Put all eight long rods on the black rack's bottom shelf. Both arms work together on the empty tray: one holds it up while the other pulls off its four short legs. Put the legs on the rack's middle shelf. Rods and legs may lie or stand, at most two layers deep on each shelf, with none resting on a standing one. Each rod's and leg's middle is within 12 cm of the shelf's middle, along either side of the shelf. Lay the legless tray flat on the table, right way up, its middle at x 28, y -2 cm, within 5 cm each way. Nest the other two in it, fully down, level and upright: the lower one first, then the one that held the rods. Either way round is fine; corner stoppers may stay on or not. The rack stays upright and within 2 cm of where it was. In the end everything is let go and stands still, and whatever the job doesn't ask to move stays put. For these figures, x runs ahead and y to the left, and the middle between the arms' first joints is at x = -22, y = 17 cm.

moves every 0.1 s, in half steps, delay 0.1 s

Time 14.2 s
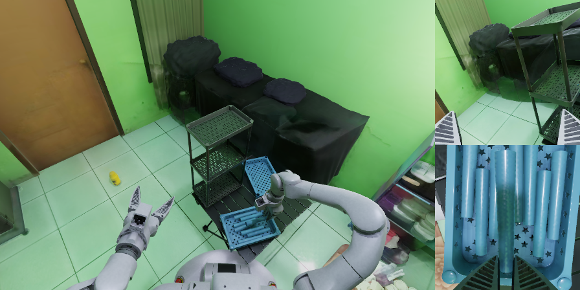C546 R571776387500600500464500593016e624661328 L448676359504533594595528487119e411689224

R497498501
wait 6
R491500507506498502490
R483500517512496507490
R480498522516494508490
R482498525518494509490
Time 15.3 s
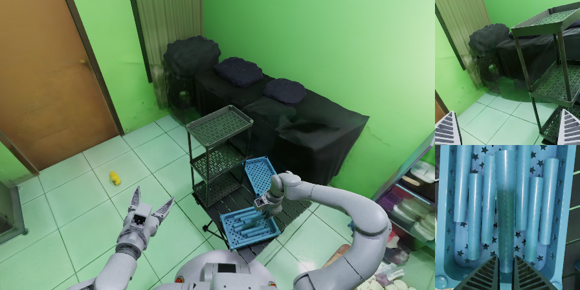C546 R568776390496600507462492592016e625662326 L448676359504533594595528487119e411689224

R482500523516494508490
R483500521516494508490
R483500521516494508490
R483500521516492508490
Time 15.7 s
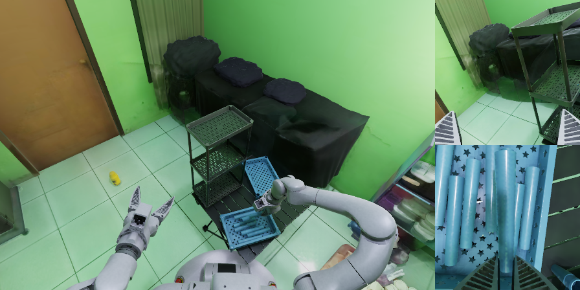C546 R564776394490598517459481589016e629664323 L448676359504533594595528487119e411689224

R483500521516492508490
R481500521516494508490
R481498521516494508490e523528485
R481500521516494508490e523532485
